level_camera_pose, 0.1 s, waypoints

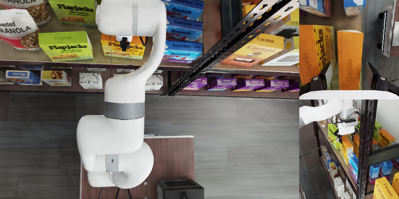R 2 696 317, 0 100 1, -6 1 -100, 68. Camera 850, 12 98 14, 99 -12 0
R501674329500600501494501400068

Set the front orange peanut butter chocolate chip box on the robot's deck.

R501676329500600503494503400067
